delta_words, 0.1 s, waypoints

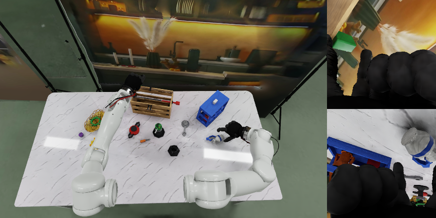R 406 1237 513, -45 87 -22, 45 0 -89, 59, tips -19 -109 197, -13 -191 199, 10 -130 121, 20 -128 110, 29 -125 98. L -153 1013 782, 4 86 51, 26 -50 83, 48, tips -54 125 184, -49 194 185, -16 137 116, -2 136 108, 9 134 100. Camera 1298, 0 87 50, 100 0 0

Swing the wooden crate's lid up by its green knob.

R right 1 tipaway 0 open 3t500500500i501501500 L right 4 up 12 away 27 tipnear 4 tipleft 1 open 2t501501500i500500500
